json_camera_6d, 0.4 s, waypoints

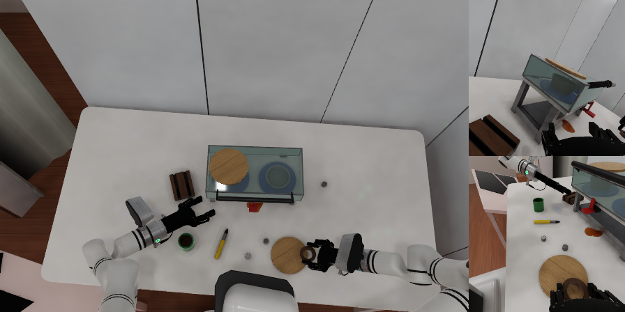R 220 286 1217, -66 8 75, 34 -86 39, 47. L -89 151 1233, 82 -37 45, 58 48 -66, 64. Camera 1284, 1 -39 -92
{"right": {"position": [0.220, 0.286, 1.217], "rotation": [-0.674, -0.507, -0.537, 0.338, -0.858, 0.387], "gripper": 0.047}, "left": {"position": [-0.089, 0.151, 1.233], "rotation": [-0.027, -0.798, -0.601, 0.577, 0.479, -0.662], "gripper": 0.064}}

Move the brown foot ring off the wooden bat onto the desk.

{"right": {"position": [0.279, 0.278, 1.232], "rotation": [-0.692, -0.441, -0.571, 0.253, -0.889, 0.380], "gripper": 0.045}, "left": {"position": [-0.089, 0.151, 1.233], "rotation": [-0.027, -0.798, -0.601, 0.577, 0.479, -0.662], "gripper": 0.064}}
